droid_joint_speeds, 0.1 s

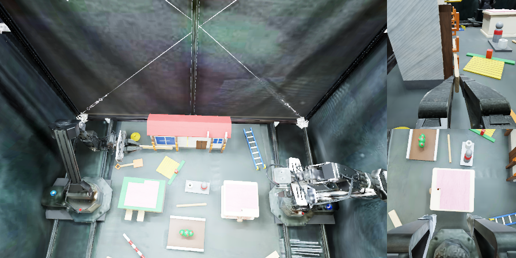R joints -1 -50 20 1 92 0, -5 -300 342, 0 45 -89, 100 1 1, 37. L joints 90 32 50 90 -90 -6, 248 249 62, -1 -100 -1, -100 1 -1, 5. Camera -216 4 1238, 43 -1 -90, 2 -100 2

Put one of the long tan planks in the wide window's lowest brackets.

[0.00, 0.00, 0.00, 0.00, 0.00, 0.00, 0.41, -0.07, 0.00, 0.00, -0.07, 0.01, 0.00, 1.00]
